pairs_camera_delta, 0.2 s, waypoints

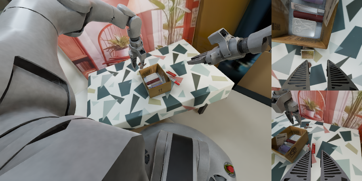R 329 -175 645, -34 -2 94, 75 -61 26, 30. L 22 -186 842, 11 48 87, -87 47 -15, 59. Base. Head 25 54. Camera 643, -21 -59 -78

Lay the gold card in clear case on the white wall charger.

R: position x=+0 y=+0 z=+0 grip=-1 | L: position x=-37 y=-5 z=-29 rotation rx=-0.1 ry=-0.6 rz=+0.0 grip=-1 | base forward=+0 left=+0 turn_left=+0.0 | head pan=+0.0 tilt=-0.1
